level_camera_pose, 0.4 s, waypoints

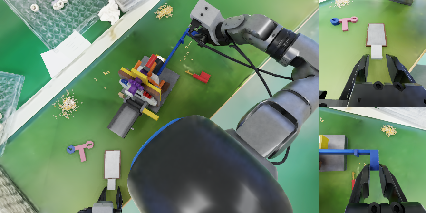R 106 652 332, -49 81 33, 54 -1 84, 16. L -139 752 -104, -1 55 83, 100 0 1, 33. Camera 765, 0 98 19, 100 0 0
R527663333451581533554499584016 L465688224499555583600500501033

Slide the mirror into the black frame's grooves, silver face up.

R527663333452581534555498584000 L465689226499554584600500501035
